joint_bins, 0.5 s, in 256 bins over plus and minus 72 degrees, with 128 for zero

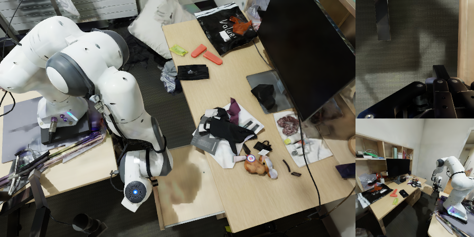R joints -38 51 -20 -119 51 146 -6, 224 -402 -56, 2 26 -96, 100 -7 1, 0. Camera 308 -645 1024, 14 43 -89, 95 -30 0

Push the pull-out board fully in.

128 132 133 137 131 127 131 1
